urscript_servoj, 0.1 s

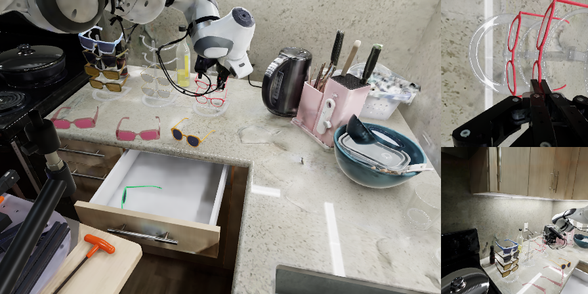R joints -21 68 -12 -54 51 127 24, 781 -309 120, 42 31 -85, 87 14 48, 4. Camera -165 -603 613, 75 22 -63, 32 -95 5
servoj([-0.3698, 1.1785, -0.2180, -0.9482, 0.8926, 2.2155, 0.4166])
rq_move(242)

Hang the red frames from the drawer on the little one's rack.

servoj([-0.3713, 1.1755, -0.2164, -0.9523, 0.8912, 2.2117, 0.4076])
rq_move(208)
